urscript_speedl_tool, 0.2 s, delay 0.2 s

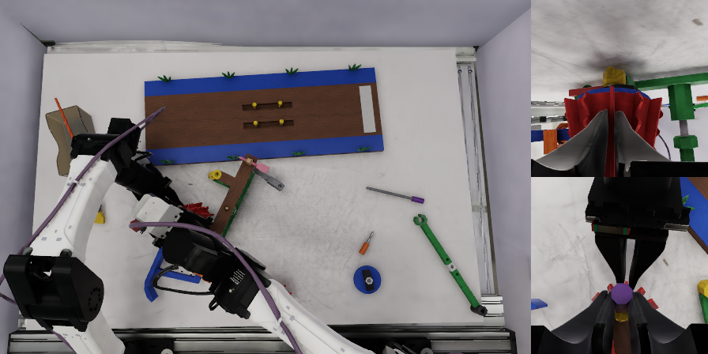R -179 694 13, -67 56 49, 56 -5 82, 12. L -197 791 37, 42 86 -29, 66 -7 75, 3. Camera 841, 1 99 13, 100 -1 0

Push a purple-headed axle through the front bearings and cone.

speedl(in_tool([0.025, 0.003, 0.000, 0.02, 0.09, 0.00]), a=5) # right
rq_move(255) # right
speedl(in_tool([0.003, -0.001, -0.002, 0.00, 0.00, 0.00]), a=5) # left
rq_move(255) # left
